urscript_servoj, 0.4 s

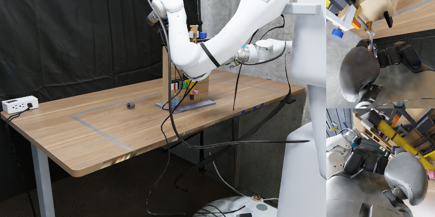R joints -34 -52 -72 -143 -156 16 28, 420 80 255, 97 -3 25, 1 -99 -15, 9, tips -74 -154 219, -74 -170 221, -38 -138 130, -17 -140 127, 0 -149 119. L joints 33 37 14 -126 18 29 -44, 567 66 348, 0 -59 -81, 100 1 -1, 5, tips -49 163 214, -51 177 216, -22 149 125, -2 151 121, 15 158 110. Camera -520 1135 496, 69 -64 -32, -68 -73 0
servoj([-0.5879, -0.9014, -1.2646, -2.4966, -2.7254, 0.2814, 0.4872]) # right
rq_move(232) # right
set_thumb([-0.074, -0.154, 0.219]) # right
set_index([-0.074, -0.170, 0.221]) # right
set_middle([-0.038, -0.138, 0.130]) # right
set_ring([-0.017, -0.140, 0.127]) # right
set_little([0.000, -0.149, 0.119]) # right
servoj([0.5746, 0.6491, 0.2528, -2.1933, 0.3127, 0.5148, -0.7741]) # left
rq_move(243) # left
set_thumb([-0.049, 0.163, 0.214]) # left
set_index([-0.051, 0.177, 0.216]) # left
set_middle([-0.022, 0.149, 0.125]) # left
set_ring([-0.002, 0.151, 0.121]) # left
set_little([0.015, 0.158, 0.110]) # left

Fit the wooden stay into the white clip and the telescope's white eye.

servoj([-0.5972, -0.8984, -1.2751, -2.4773, -2.7430, 0.2656, 0.4838]) # right
rq_move(255) # right
set_thumb([-0.075, -0.153, 0.220]) # right
rq_move(255) # left
